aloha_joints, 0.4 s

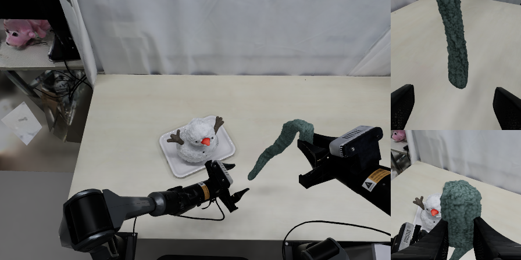R joints 27 50 -82 6 66 -5, 194 -181 472, 74 45 -49, 52 -85 0, 21. L joints -63 95 -37 0 -29 0, 209 -80 163, 45 -79 -42, -88 -48 -2, 78. Camera -44 40 958, 47 2 -88, 4 -100 0
[-1.103, 1.662, -0.647, 0.001, -0.504, -0.008, 0.78, 0.467, 0.881, -1.437, 0.100, 1.159, -0.079, 0.21]

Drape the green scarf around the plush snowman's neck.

[-1.098, 1.811, -0.772, 0.040, -0.529, -0.040, 0.65, 0.467, 0.881, -1.437, 0.100, 1.159, -0.079, 0.00]
